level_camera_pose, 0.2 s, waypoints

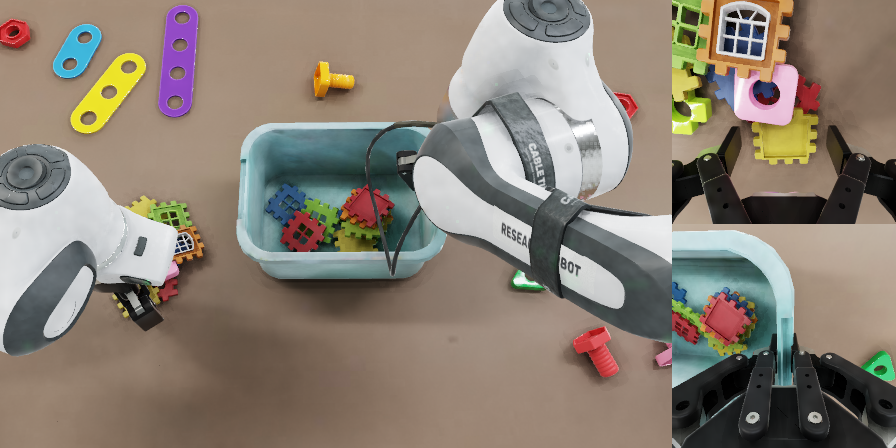R 130 756 350, -12 99 -1, 99 12 0, 14. L -257 841 247, 0 100 0, 56 0 -83, 77. Camera 856, 1 93 38, 100 -1 0
R533689338488599499599512500014 L436710312500600500556500417077

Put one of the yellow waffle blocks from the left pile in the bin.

R533689338488599499599512500000 L436710312500600500556500417058
